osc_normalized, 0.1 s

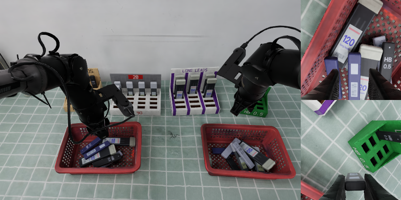R 408 -240 136, 41 -28 -87, 60 -64 49, 17. L 337 167 94, 2 -11 -99, -85 -52 4, 26. Camera 18 26 553, 68 1 -73, 0 -100 -2

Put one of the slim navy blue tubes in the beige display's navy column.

[0.052, -0.064, 0.007, 0.161, -0.040, -0.239, 1.00, 0.000, 0.000, 0.000, 0.000, 0.000, 0.000, 0.50]
